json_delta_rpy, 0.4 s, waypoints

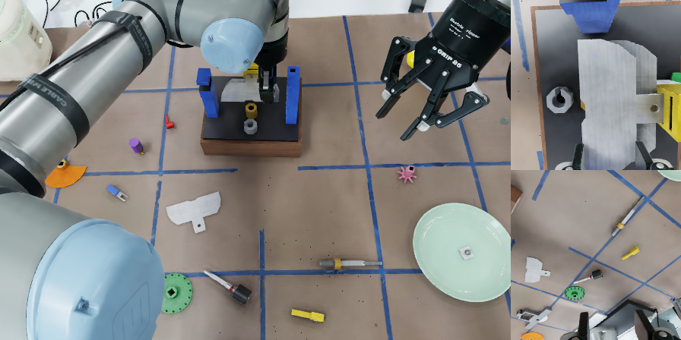R 455 -202 351, -35 42 -84, -80 -60 2, 43. L 672 -27 145, 0 0 -100, 100 -7 0, 48. Camera 177 -28 802, 42 4 -91, -1 -100 -5

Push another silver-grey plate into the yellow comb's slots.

{"right": {"position": {"x": 0.1, "y": 0.0, "z": 0.0}}, "left": {"position": {"x": 11.2, "y": -0.4, "z": 0.2}, "rotation": {"roll": 0.4, "pitch": -0.1, "yaw": 0.0}, "grip": 0.42}}
